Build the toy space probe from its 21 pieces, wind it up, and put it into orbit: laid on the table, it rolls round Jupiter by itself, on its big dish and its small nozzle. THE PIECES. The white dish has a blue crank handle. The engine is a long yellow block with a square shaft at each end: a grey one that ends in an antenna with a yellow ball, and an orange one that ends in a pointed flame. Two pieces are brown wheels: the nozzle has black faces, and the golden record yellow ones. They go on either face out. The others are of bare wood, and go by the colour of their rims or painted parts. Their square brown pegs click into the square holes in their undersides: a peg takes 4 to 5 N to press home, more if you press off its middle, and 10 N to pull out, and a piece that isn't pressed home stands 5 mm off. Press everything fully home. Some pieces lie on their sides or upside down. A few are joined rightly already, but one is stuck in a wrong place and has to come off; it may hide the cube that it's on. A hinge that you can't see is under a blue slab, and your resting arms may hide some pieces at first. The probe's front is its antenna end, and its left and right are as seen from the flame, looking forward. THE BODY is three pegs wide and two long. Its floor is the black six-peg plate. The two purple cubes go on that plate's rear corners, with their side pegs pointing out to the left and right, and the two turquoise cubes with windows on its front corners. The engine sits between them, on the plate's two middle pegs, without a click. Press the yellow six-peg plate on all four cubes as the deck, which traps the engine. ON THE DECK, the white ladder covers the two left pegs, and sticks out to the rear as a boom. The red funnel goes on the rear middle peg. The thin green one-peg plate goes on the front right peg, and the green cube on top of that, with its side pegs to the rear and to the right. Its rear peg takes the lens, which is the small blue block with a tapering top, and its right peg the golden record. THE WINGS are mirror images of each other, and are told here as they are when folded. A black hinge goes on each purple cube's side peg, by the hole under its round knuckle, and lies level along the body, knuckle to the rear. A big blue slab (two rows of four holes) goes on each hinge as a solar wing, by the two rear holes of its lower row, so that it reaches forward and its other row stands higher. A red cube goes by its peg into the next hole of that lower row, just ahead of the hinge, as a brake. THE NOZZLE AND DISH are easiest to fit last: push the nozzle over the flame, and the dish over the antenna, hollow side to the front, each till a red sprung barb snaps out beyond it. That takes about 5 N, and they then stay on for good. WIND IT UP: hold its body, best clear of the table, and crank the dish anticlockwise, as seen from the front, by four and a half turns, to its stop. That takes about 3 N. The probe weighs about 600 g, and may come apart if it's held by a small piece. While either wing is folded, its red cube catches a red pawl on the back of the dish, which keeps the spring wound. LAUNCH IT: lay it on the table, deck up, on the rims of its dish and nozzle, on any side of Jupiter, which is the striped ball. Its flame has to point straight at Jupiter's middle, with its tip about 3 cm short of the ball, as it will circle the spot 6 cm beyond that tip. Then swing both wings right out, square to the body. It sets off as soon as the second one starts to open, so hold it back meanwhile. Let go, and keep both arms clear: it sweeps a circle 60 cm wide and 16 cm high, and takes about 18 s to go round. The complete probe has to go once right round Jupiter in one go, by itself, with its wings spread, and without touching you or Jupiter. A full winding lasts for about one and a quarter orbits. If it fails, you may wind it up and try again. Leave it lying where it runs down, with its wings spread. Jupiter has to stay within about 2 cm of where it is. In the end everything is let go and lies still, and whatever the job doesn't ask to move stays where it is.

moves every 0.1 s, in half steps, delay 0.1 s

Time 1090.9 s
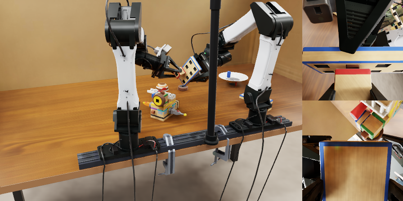C524 R537584510414529458549567444063 L529582506592538505534427441031

R499504491499498498490 L509488506505502494490
R497502488497496499490 L511482509507508493490
R494504485496494498490 L513480508509512492490
R493502483497494499490 L515472512510508493490
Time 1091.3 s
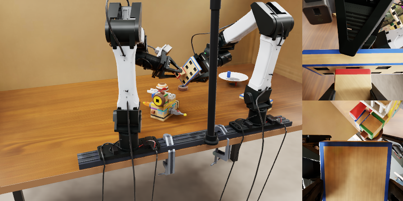C524 R536585509414529458549567444063 L529583506593537504532426441031

R494498485496494501490 L516464516513500494490
R494496485495494503490 L515464514516496492490
R494494485496494505490 L514466510518494488490
R492494481496492505490 L511466505515502487490
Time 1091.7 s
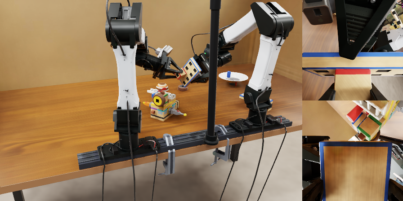C524 R537585510414531459550566444063 L530584507593537505532427440031

R491492480493492504490 L509466506513512487490
R494492485495494503490 L508470504509510492490
R496494493496496505490 L504474507507504496490
R497494495 L504476507506502498490
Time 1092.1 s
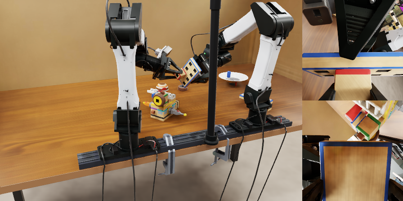C524 R537586509415531458551566444063 L530584507593536504531426441031

R497494499499498506490 L502482503503500501490
R498494504501500504490 L499486503501500502490
R498496508 L497492502499498503490
R500496507 L497492502
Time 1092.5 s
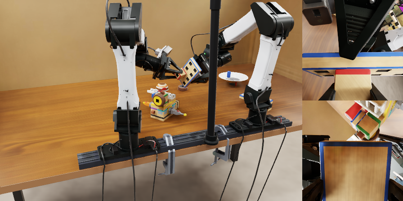C524 R537585509415530458551565444063 L530583506593536504531425441031

R498496508 L499492503
R498496508 L499492503
R498496508 L499492503
R498496508 L498492504
R498496508 L498492504
R498496508 L498492504
R498496508 L499492503
R498496508 L499492503
R498496508 L499492503
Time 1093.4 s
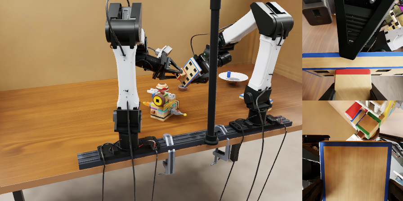C524 R537585509415530457551565444063 L530583506593536504532425442031

R498496508 L498492504
R500494507 L499490503
R500494507 L499490503
R500494507 L499490503
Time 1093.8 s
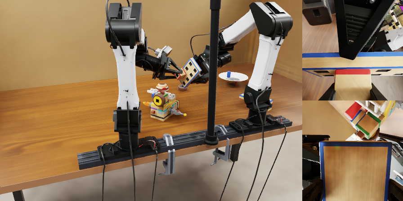C524 R537586509415529457551565444063 L529583506593537504532425442031

R500494507 L499490503503498501521
R500494507 L499490503503498501521
R500494507 L499490503503498501518
R498494508 L498494501
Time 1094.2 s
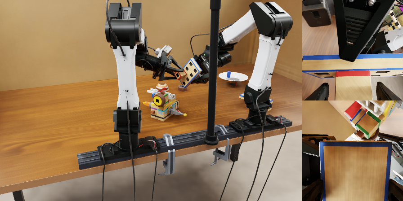C524 R537586508415529457551566445063 L530583506593536504531425441050

R498494508 L498496501
R498496508 L498496501
R498496508 L497496499
R498494508 L497496499
R498494508 L497496499
R498496508 L497496499
R499496506 L497496499
R499496506 L499496498
R499496506 L499496498
R499496506
R500496507
R500496507
R499496506
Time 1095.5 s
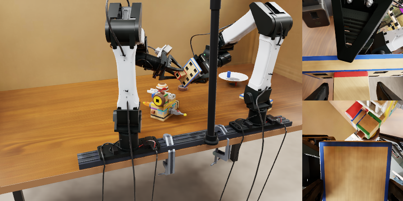C524 R537585509415529457551566445063 L530582506593535504531426441050

R499496506
R499496506 L498504501
R499496506 L498504501
R499496506 L498504501
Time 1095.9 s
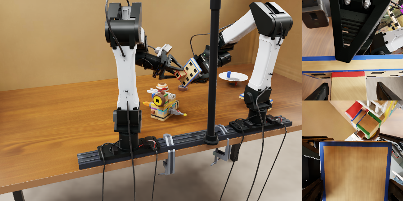C524 R537585509415529457551566445063 L530582506593536505531426441050

R499496506
R499496506
R499496506
R499496506
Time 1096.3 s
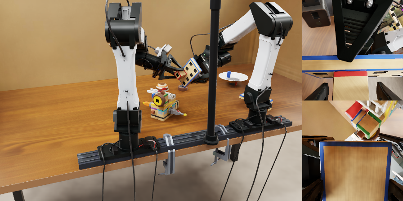C524 R537585509415529457551566445063 L529582506593537505532426441050

R499496506 L497500499
R499496506 L493498500
R501496504 L484494498
R501496504 L475490502
R499496503 L467488505
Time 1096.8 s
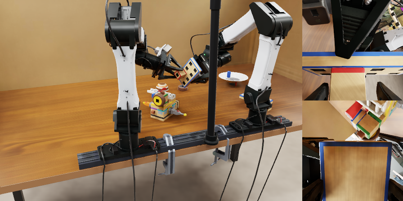C524 R537585509415529457551566444063 L529582506593537504532425443050

R499498503 L468490507507502500500
L473496506506504498500
L481502508506504498500
L484504508508504497500
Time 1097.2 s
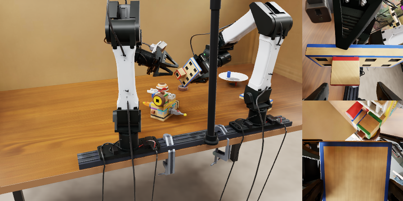C524 R536585509415529457551566444063 L524579505592538504534425443050

L483502507505502497500
L482500505
L483500507
L487502506
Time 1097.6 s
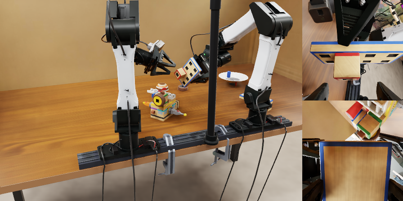C524 R536585509415529457551566444063 L521578505592539504534426441050

L488504508
L492504506
L495506506
L497506507
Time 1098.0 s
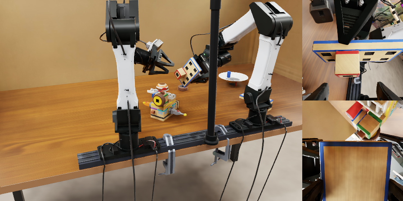C524 R536585509415529457551566444063 L520577505592539505533427440050

L497506507
L497506507
L497508507
L497508507
L498508504
L498506504
L498506504
L498506504
L498506504
L498506504
L498506504
L499504503
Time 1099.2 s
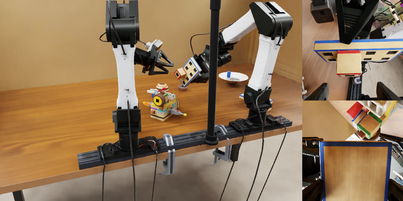C524 R536585509415529457551566444063 L519578506592538504533427440050

hold
hold
hold
L503502501499500498512
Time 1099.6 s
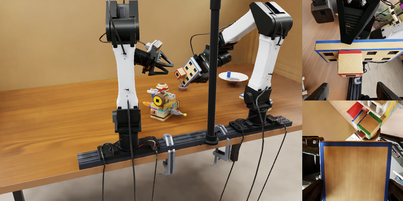C524 R536585509415529457551566444063 L519578506593538504533427440050

L506502501499500498512
L512506499497500499507
L519510499
L527516496494502502500
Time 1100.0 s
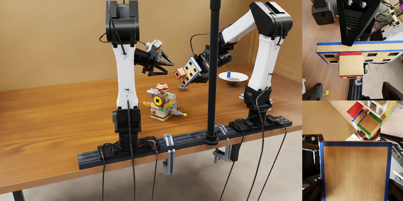C524 R536585509415529457551566444063 L519578507593537506533428439062

L537520487489504502500
L529518483487504502500
L526518482487502502500
L526520485489502502500
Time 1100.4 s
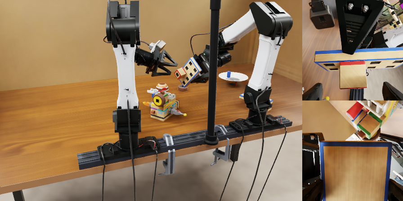C524 R536585509415529457551566444063 L523579508593537505532428439062

L526520482489502505500
L521516481489502505500
L519516482491500504500
L520518484493500504500
